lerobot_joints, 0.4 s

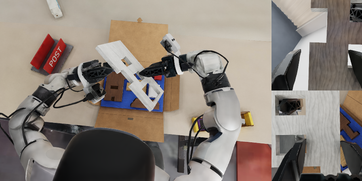R joints -82 -39 60 45 69 55 69, 318 -9 125, -19 87 -44, 63 -23 -74, 50. L joints -39 55 -38 14 74 -28 71, 282 72 202, 14 -87 46, 64 -27 -72, 66. Camera 83 -21 684, 29 6 -96, 19 -98 0
{"right_j1.pos": -81.5, "right_j2.pos": -39.2, "right_j3.pos": 59.6, "right_j4.pos": 45.0, "right_j5.pos": 68.7, "right_j6.pos": 55.4, "right_j7.pos": 69.4, "right_grip.pos": 62, "left_j1.pos": -39.0, "left_j2.pos": 54.7, "left_j3.pos": -38.4, "left_j4.pos": 14.4, "left_j5.pos": 74.4, "left_j6.pos": -28.3, "left_j7.pos": 70.5, "left_grip.pos": 82}

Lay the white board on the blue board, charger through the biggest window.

{"right_j1.pos": -81.5, "right_j2.pos": -39.2, "right_j3.pos": 59.6, "right_j4.pos": 45.0, "right_j5.pos": 68.7, "right_j6.pos": 55.3, "right_j7.pos": 68.8, "right_grip.pos": 41, "left_j1.pos": -38.6, "left_j2.pos": 55.1, "left_j3.pos": -38.5, "left_j4.pos": 14.6, "left_j5.pos": 74.5, "left_j6.pos": -28.4, "left_j7.pos": 69.2, "left_grip.pos": 83}
